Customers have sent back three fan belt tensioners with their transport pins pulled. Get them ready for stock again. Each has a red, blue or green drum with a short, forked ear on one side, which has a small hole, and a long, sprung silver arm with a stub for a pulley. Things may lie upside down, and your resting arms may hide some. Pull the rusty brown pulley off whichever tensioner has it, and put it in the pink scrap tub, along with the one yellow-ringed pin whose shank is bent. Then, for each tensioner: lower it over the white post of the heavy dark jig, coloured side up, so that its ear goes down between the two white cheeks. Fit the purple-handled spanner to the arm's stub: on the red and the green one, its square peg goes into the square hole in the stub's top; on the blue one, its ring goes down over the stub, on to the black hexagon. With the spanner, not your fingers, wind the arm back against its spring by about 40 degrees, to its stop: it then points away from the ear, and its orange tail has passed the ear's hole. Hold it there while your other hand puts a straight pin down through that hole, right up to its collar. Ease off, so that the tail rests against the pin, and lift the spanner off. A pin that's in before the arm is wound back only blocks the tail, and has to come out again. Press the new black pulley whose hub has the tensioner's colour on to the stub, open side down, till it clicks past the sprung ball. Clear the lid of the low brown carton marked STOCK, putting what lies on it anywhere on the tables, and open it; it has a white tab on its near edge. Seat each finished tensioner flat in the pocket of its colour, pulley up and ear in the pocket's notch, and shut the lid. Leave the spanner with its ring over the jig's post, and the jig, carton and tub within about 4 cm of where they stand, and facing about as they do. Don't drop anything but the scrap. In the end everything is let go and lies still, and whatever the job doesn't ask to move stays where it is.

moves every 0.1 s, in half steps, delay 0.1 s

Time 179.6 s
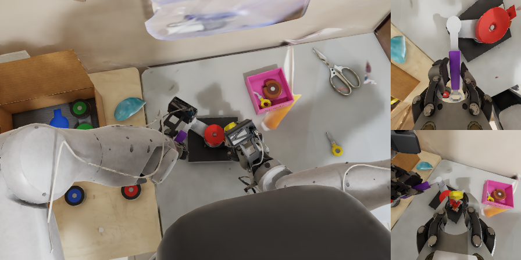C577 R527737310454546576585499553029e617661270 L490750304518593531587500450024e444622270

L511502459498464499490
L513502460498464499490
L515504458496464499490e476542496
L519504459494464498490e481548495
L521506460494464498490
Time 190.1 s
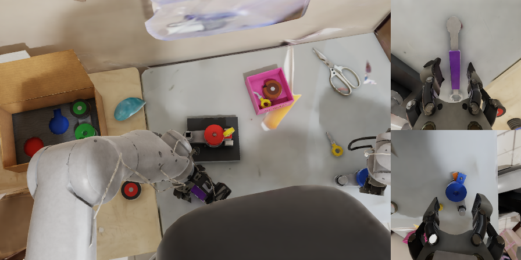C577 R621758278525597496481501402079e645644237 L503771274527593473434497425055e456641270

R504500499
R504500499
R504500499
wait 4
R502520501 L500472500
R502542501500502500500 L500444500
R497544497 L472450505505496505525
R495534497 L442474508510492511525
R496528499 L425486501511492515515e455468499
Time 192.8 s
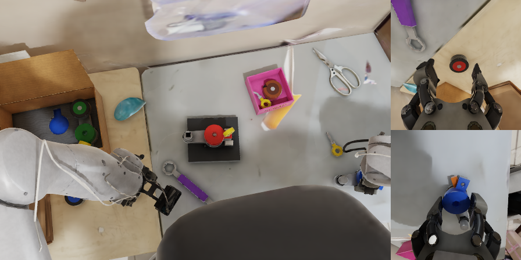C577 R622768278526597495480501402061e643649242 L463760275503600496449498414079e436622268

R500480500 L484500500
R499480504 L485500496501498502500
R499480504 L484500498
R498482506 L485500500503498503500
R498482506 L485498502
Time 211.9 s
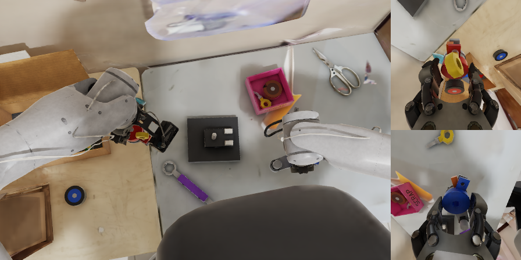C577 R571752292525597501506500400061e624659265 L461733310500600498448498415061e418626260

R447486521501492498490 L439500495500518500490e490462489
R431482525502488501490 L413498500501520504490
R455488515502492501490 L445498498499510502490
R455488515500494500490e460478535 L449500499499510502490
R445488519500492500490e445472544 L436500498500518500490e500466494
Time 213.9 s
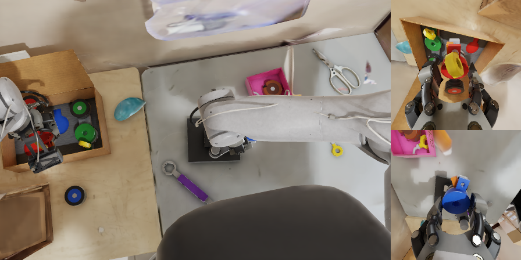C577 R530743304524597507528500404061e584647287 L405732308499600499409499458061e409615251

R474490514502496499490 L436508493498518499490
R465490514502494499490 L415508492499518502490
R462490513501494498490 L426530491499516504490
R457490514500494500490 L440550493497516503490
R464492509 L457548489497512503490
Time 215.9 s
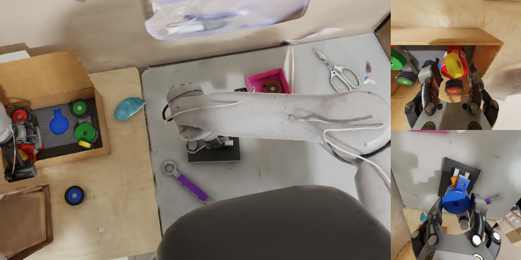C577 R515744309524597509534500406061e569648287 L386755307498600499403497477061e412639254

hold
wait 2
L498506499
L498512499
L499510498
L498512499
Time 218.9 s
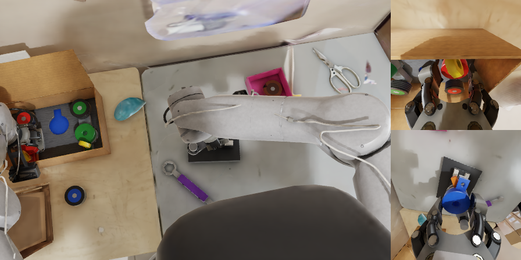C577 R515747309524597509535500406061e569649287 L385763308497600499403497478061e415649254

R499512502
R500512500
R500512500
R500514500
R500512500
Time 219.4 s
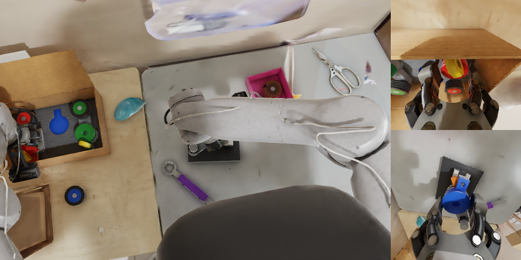C577 R516750309524597510535500406061e568651286 L385763308497600499402497478061e415649254

R500512500
R500514500
R500512500
R500510500
R500512500
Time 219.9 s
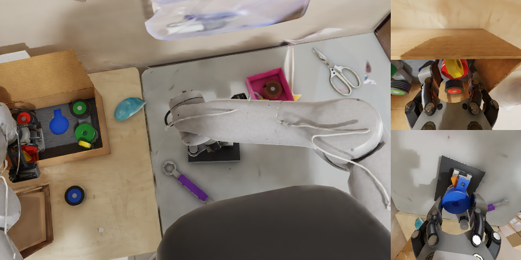C577 R516753309524597509535500406061e567653285 L385763308497600499402497478061e415649254

R500512500
R500512500
R500514500
R500512500
R500512500
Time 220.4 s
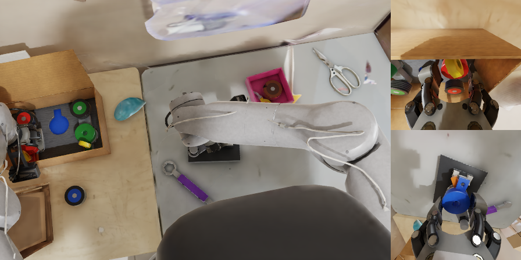C577 R516756309524597509535500406061e566655285 L385763308497600499402497478061e415649254

R500514500
R500512500
R500506500
hold
R500500500
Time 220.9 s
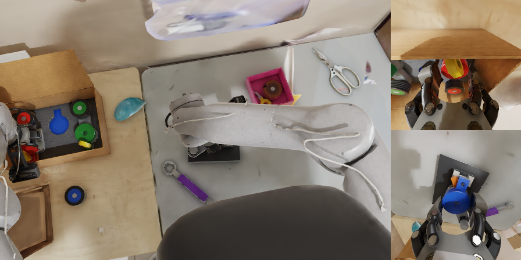C577 R516758309524597510535500406061e565656284 L385763308497600499402497478061e415649254

hold
R500498500
hold
R500498500500500500518 L500500500500500500514
R500498500500500500518 L500500500500500500507
R500498500500500500515
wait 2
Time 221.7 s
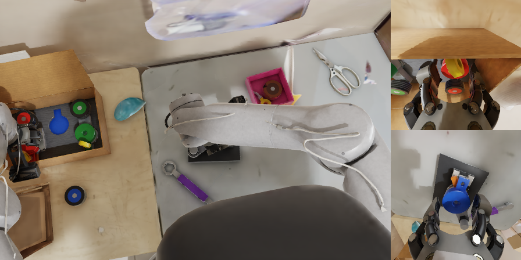C577 R515758309524597510536500407077e566655285 L385763308497600499402497478068e415648255

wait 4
R500468500 L500476500
R500436500 L500454500
R515452504507514506479 L500438506
R537484501512530509479 L501438504
R551502495512534511486 L501440504
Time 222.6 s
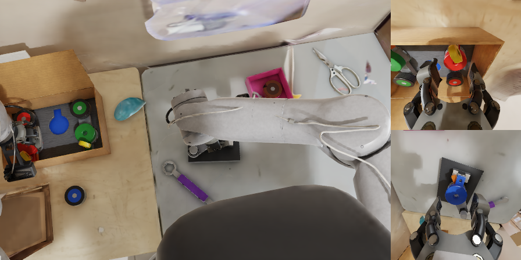C577 R517750309523597511528504404064e571651286 L386755307497600498402497478068e412639254

R549500496512534511500 L501440504
R549500496511534513500 L501444502502494501484
R547500496511534513500 L499446502502486501484
R549500496511534513500 L500468500502448499490
R547502494509534515500e571512481 L501488502502414499500
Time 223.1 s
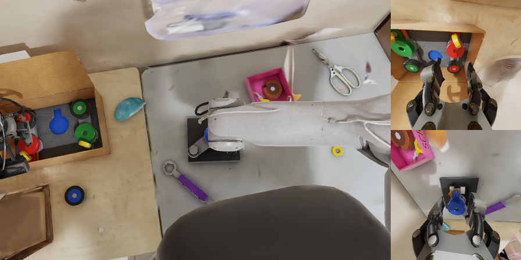C577 R529750308516597515495516401056e588650286 L385741308497600499406496466053e408627252

R548504492509534515500e572516477 L506500502502404499500
R548504492509536515500 L503502503502404499500e480522480
R546504489507536514500 L503502503503404497500e477524476
R548504492507534514500 L505502505505402497500
R548504492506534516500 L505502503504404499500
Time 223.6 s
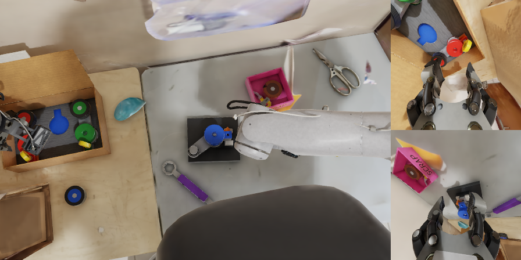C577 R540749307509598520461522410056e605652280 L385740308498600498468497405052e404629248

R550502492506534516500 L504502501504404499500
R550502492504536516500 L506502500503404497500
R548504492504536516500e563520448 L507502498501398496500
R548504492504536518500e560522443 L503502497501388498500
R549506488504536518500 L500500492499380498500
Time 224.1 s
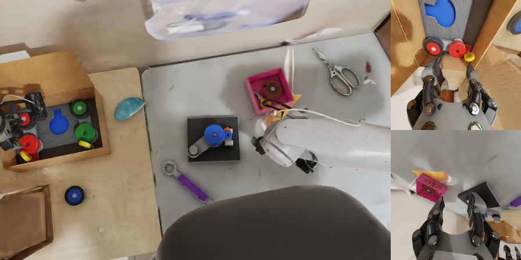C577 R551749307501597524432519429056e620654271 L384740309499600501546501411052e401634244

R544504491502530515500 L530500479497408497500
R537504491501524513500 L561500471497442497500
R535504495501524511500 L580500478501474498500
R522504493500514506500e521516468 L550496490502490499500
R520502493500514506500e520516464 L549496488501490498500
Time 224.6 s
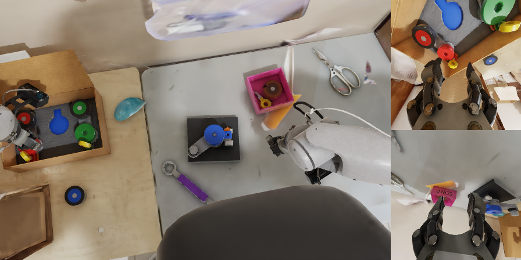C577 R560749307496596527416511448056e630656260 L394741305499600501586502449052e398632240

R525504492499520510500 L555496486502480501500
R533506492499522510500 L575498482502480499500
R524504496500514506500 L549498488500488500500
R528506495501510504500 L549498488500488500500
R537510493500512506500e521506458 L559498487502482501500e494510490
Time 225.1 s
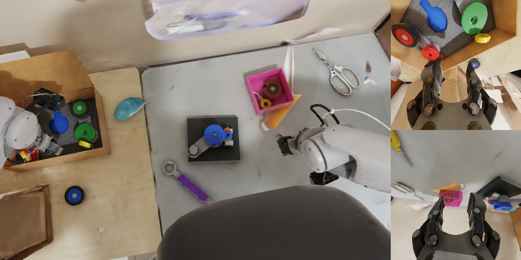C577 R565749306492596528408505460056e635657252 L407741301497600501593503463052e397631238

R548514492500514506500e525504451 L577498481502482499500e494514490
R534512490499510504500 L549500486501488498500
R527512491 L550500484501488498500
R528512495 L558500484502480501500
R536514495 L578502479501482498500
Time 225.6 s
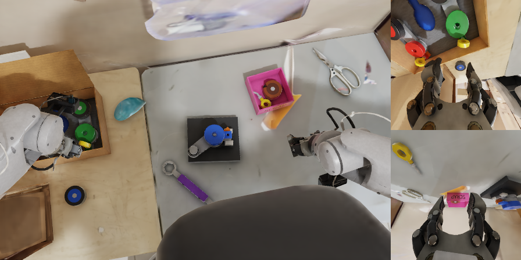C577 R573751305491595529406501467056e639656245 L421740298496600503598505479052e396633238

R528510497e507504479 L551500488501490498500
R526512496500502500500e508506477 L551500486501490498500
R531516492 L560500485502482501500
R539518492498504499500 L580502480502482499500
R526510496 L551502486502490499500e505522503
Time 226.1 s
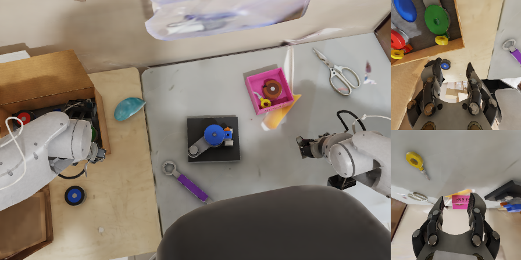C577 R580753304490595530405500468056e641655241 L435740294495600504600505494052e398635240

R521508497 L552500485501490498500e505526503
R521510497 L560500483501480498500
R530512495 L580502480501480496500
R520508495e504504485 L551502486501488498500
R520510495e505506483 L552502485501490498500
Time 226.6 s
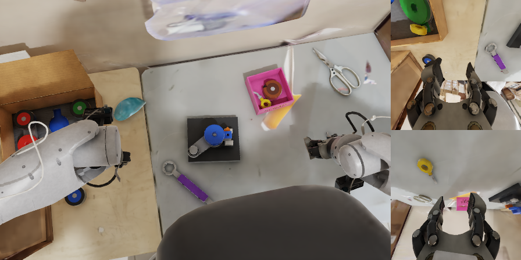C577 R585755304491595530405501469056e643654239 L449740290495600505599505509052e401640243

R520514493 L560500485502482501500
R526514494 L580500478502482499500
R519508497 L540496490503486505500e550430563
R519508497 L540496488502484507500e558442556
R521510497 L554498485503482505500
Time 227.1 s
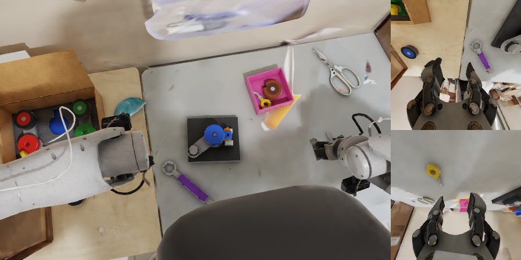C577 R590757303491595529405501469056e643653237 L464741286495600506597503524052e409634253

R530512495 L567498482504482501500
R520510495 L543500486502490501500
R518510494 L547500485500490500500e536500522
R516510496e502504486 L560500483502482501500e543510526
R522510495e504504486 L573500482502482499500
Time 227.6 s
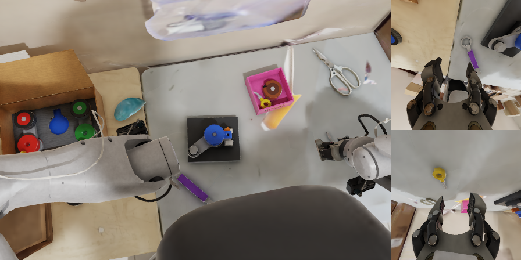C577 R594758303491595530405501468056e644652236 L477740283493599507592504539052e420631261

R515510491 L550500484501490498500
R514510493 L547508485502486499500e550496523
R521510497 L560514485502478499500e569492530
R521510497 L554512485501482502500
R524510496 L537534491504480501500
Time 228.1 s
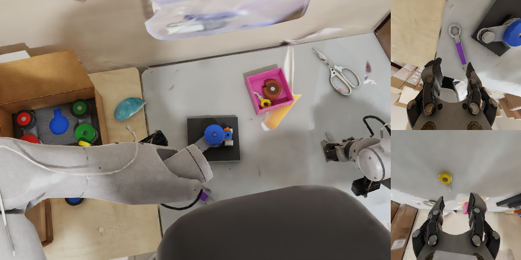C577 R598760303491595530405500469056e645652234 L491742278492599508584502554052e433633267

R522510493 L529556491502476499500
R522510493 L520554487500480500500e536532505
R518510494 L508546492500484500500e528524503
R514508495 L501540498500488500500
R512506495 L499536498500490500500
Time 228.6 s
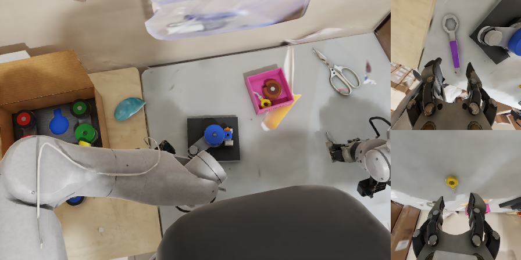C577 R602761302491595530405501469056e645651233 L497753277491599509573500568052e441640269

R510506494e501506488 L501530496500492500500
R509506496e501508488 L501524496500494500500
R506510493 L501520498500494500500
R504508493 L501518498
R503504497 L501516496500496500500
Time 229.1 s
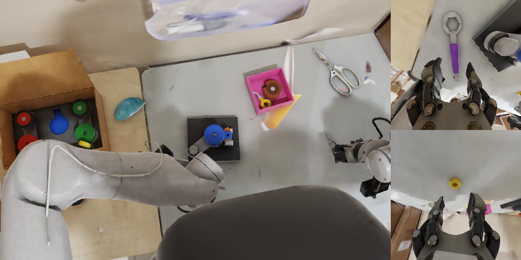C577 R604762302491595529405501469056e645652232 L497759277491599509569499573052e443645268

R504504499 L501516496501496498500
R506504500 L501516496500496500500
R504504499 L501512498
R503502497 L501506498
R502502499
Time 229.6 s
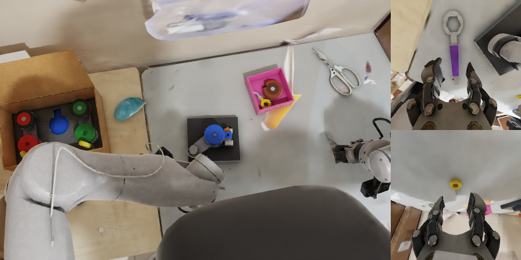C577 R604762302491595529405501469056e645652232 L497762277491599510567499575052e443648268

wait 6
R499518504499488502500 L500518500501496498500
R498534508499478502500 L500536500501494496500
R500542506500488500500 L497542497
R499540502 L499538498
R496524499 L501522498
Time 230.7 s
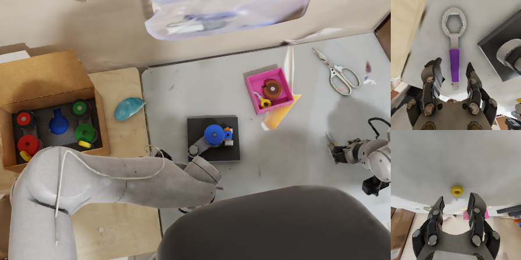C577 R605769302488595528408500460056e644656232 L497769277492599510564498576052e444652267

R498514499 L501512498
R499510502 L502510501
R500508500500500500460 L500506500500500500460
R498502501500500500460e498508493 L501502498500500500460
R500500500500500500460 L500500500500500500461
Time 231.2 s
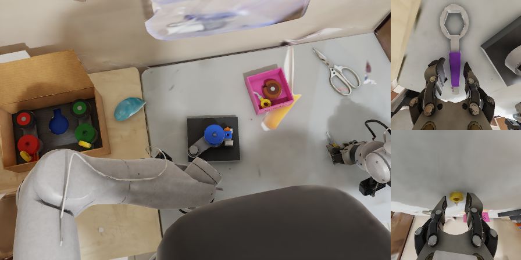C577 R605772302488595528408500460036e643659233 L497772277492599510564498576031e445654266

R499502498500500500471 L500500500500502500477
R499502498500500500471 L500500500500502500477
R498500499500500500471 L501500498500500500477
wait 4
R501476498 L500476500
R501452498 L500452500
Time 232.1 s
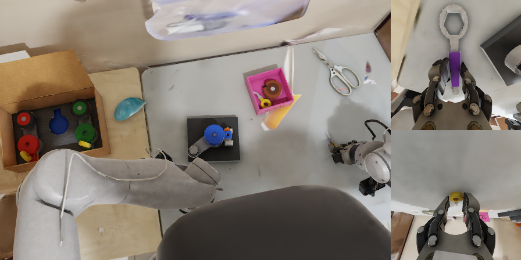C577 R604771302487595528408500460030e643659232 L497771276492599509565498576023e445654266

R507462504 L502462509
R507486504 L502484509e490498497
R504498501 L499496504e493506496
hold
R504498501
